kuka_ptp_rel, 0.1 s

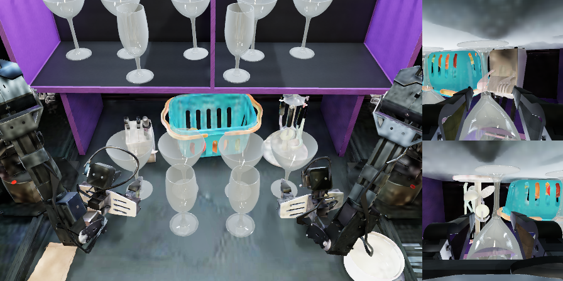R joints 45 27 37 -54 95 159, -22 -207 74, 97 19 -18, -19 98 -2, 52. L joints -48 25 43 57 90 -159, -14 212 69, 94 -31 -18, 32 95 3, 52. Camera -635 2 745, 75 0 -66, 1 -100 1

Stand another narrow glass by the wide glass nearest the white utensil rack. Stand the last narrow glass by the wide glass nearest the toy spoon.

R: PTP_REL {A1 1.84, A2 -3.00, A3 -1.98, A4 0.71, A5 3.39, A6 -3.33}
R: GRIP(52.0)
L: PTP_REL {A1 -1.95, A2 -2.73, A3 -1.97, A4 -1.60, A5 3.45, A6 2.97}
L: GRIP(51.7)
